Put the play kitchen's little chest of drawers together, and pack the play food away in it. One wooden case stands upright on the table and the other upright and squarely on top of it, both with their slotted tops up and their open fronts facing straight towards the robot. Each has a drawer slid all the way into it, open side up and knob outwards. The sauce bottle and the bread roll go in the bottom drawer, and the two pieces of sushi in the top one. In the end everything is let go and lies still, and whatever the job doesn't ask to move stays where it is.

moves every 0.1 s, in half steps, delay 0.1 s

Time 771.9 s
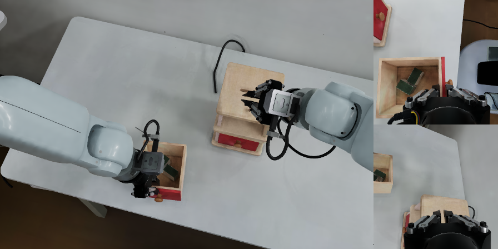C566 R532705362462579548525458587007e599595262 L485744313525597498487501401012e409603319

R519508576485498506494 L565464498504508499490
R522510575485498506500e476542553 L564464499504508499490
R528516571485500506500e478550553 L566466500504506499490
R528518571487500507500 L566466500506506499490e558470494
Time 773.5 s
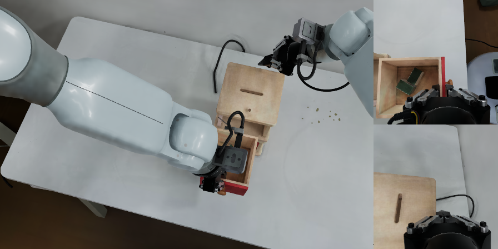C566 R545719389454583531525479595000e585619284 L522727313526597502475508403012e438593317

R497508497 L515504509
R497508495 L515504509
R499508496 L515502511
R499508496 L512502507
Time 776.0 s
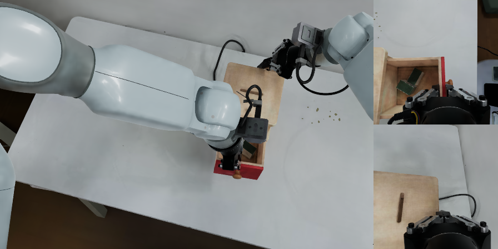C566 R545720388454583531525479594000e586620284 L532727323524597497482501402013e444596318

L501500504498504500500
L494500510498506500500
L491500513498506499500
L493500512500504498500
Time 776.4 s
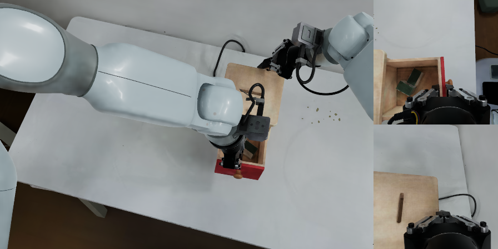C566 R545720388454583531525479594000e586620284 L531727323524597494478499403013e445596318

L492500516500504500500
L490500519500504502500
L490500519502502501500
L495502514
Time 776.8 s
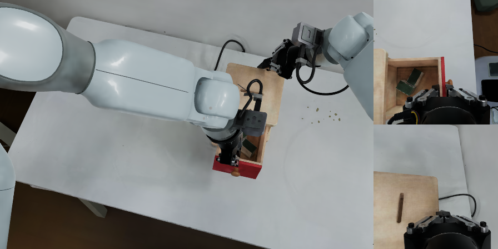C566 R545720388454583531525479594000e586620284 L530726325524597493475499403012e444596318

L496502509
L499500504
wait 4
L502502510
L504502517
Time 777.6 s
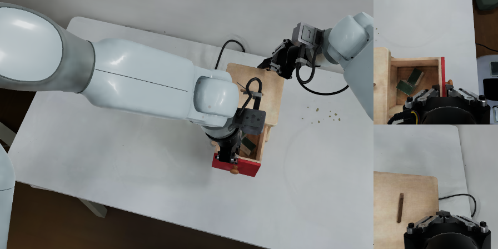C566 R545720388454583531525479594000e586620284 L530726326524597493475500403013e444596318

L507502521
L507502521
L508502525e494518510
L507500529e494520510
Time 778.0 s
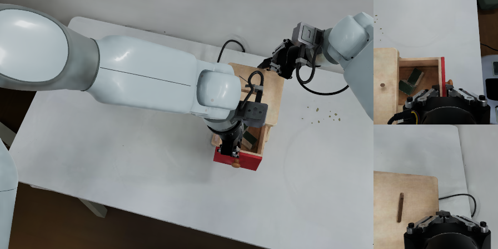C566 R545721388454583531525479594000e586620284 L531727331523597494474500403013e445597319

L510498534
L512500542
L511502536
L507502529
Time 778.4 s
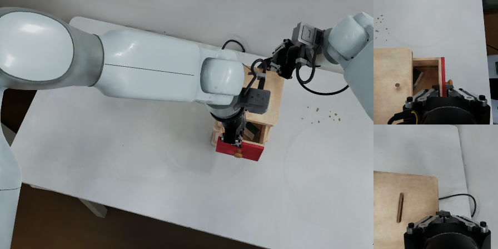C566 R545720388454583531525479594000e586620284 L533726337523597492475498403013e446600320

L504502524504498499514e493514506
L504502524505498497512e491512506
L502500508501498498508
hold
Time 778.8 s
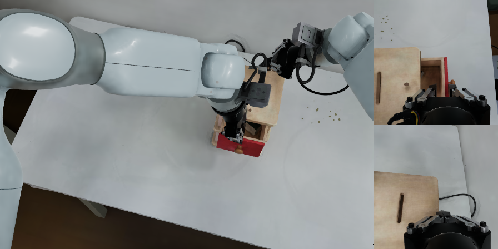C566 R545720388454583531525479594000e586620284 L534726340524597494475501403025e446602320

L497502497
L497502497
L497502497
hold
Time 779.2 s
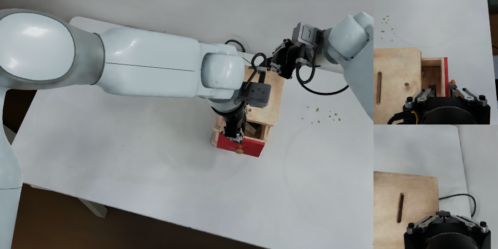C566 R545720388454583531525479594000e586620284 L534726340524597494475501403025e445601320

hold
L500488498
L500476500
L501454498502500500500
L501442496503502497500
L502456489518504489492e457472492
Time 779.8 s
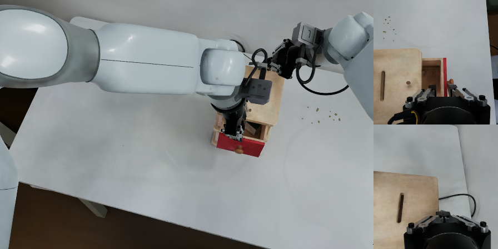C566 R545720388454583531525479594000e586620284 L533719340525597496475502403025e442598319

L499480486531504484492e446480497
L491500465531506484488
L492506461531508484492
L491512463531506484492
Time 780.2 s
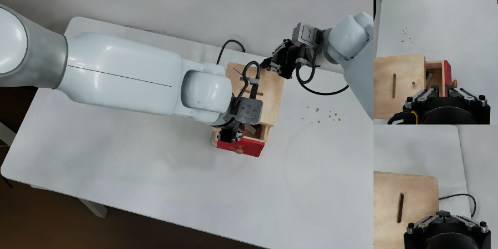C566 R545720388454583531525479594000e586620284 L533717339536591519476529408012e434595319

L491516465531506484495
L490526467529506485500
L489532470529506485500e504536516
L488538474529506485495e513548518
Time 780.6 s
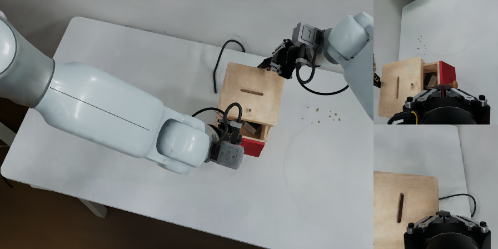C566 R545720388454583531525479594000e586620284 L532719336548578540479555419005e431600321

L487540479532506486495
L488544486530506487500
L494544493528506487500
L498534519515502494500e499560513
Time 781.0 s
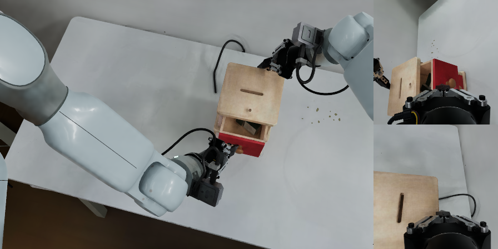C566 R545720388454583531525479594000e586620284 L531725336558560555484575436000e434611324

L505522536e485530506
L512500557
L516496556
L515490560
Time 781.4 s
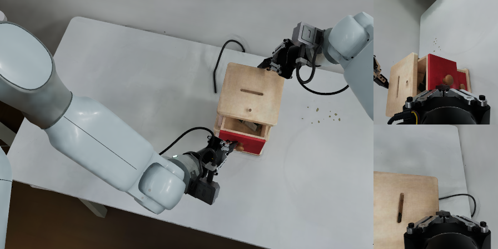C566 R545720388454583531525479594000e586620284 L532728342558561554483574435000e433616325

L512490559e484504502
L509490547e482510502
L507494537
L508496531
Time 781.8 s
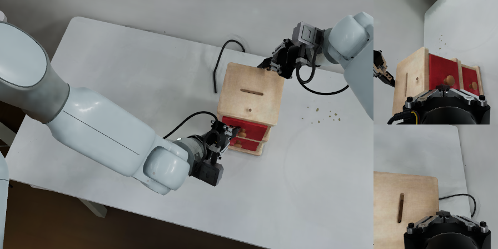C566 R545720388454583531525479594000e586620284 L534727351558560555483575436000e431616326

L507496527
L504498516
L503496514e494506501
R500490502 L499492502
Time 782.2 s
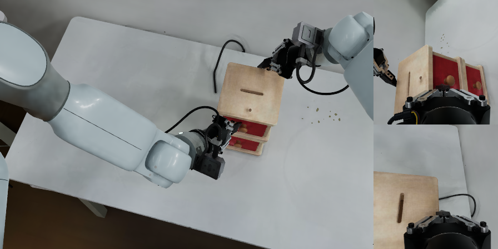C566 R545720389454583531525479594000e586619284 L535727352558560555483575436000e431616325

R501478504 L494488491
R500456510 L490482469
R502438518 L491480447
R513430511502502501526 L481476441500502498519
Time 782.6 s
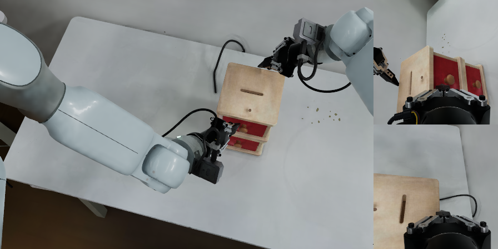C566 R545715388454584529524481595000e586617283 L533725348558559556484576437000e428616325

R525434500502502501526 L473472447500502498519
R525456500502502500521 L480482470498502500515
R527474491504502499540 L476486487498502500540
R526482481502502500540e532490472 L469482499500500500540e487462491
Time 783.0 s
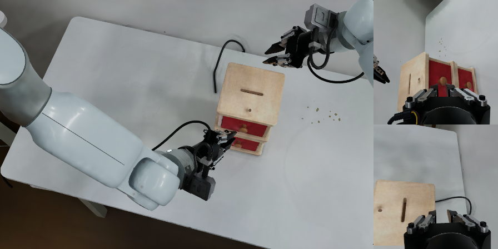C566 R547708386453584529524481595035e589613280 L528720341559559555484576437028e425612324

R532482480502502500533 L467484500500500500539e491458488
R524480490502502501515 L477486499500502502520
R519484493502502501507 L479488499500500500511
R517486496 L483490498500500500505
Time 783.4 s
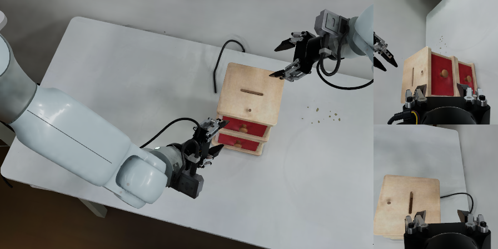C566 R552706382453584529525481595069e593611276 L523717341558559556484576436067e422607323

R517488496 L485492497e501478494
R517488496 L487492499e504476493
R516488496 L487492499
R516486496 L487494499
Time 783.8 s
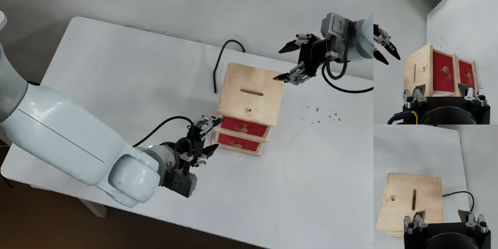C566 R554705380453584529525481595070e595611274 L520716341558559555484575436069e421604321

R514488499 L490494500
R511490503 L496496499
R508492506
R506492507
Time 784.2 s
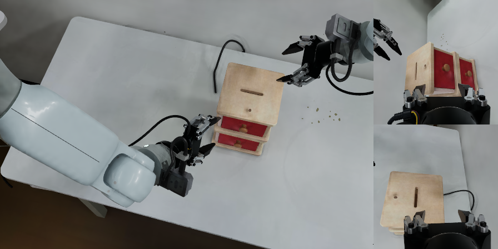C566 R555705379453584529525481595070e596610273 L518715342558559556484576437069e420602321

R506492507
R503494505
R503496503
hold
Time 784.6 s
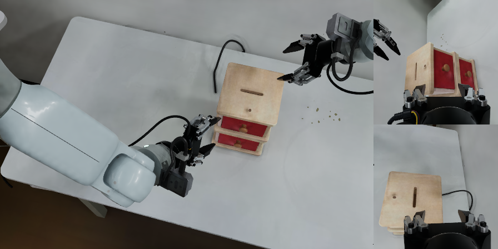C566 R555704379453583530525480595070e596610273 L519715341558559555484575436069e420602321

hold
hold
hold
hold
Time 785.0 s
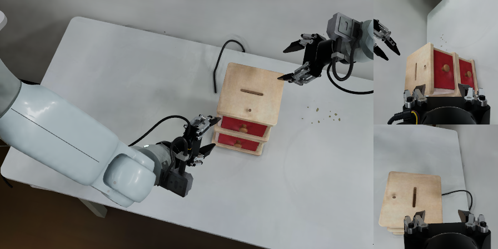C566 R555704379453583530525480595070e596610273 L519715341558559555484575436069e420602321

hold
hold
hold
hold
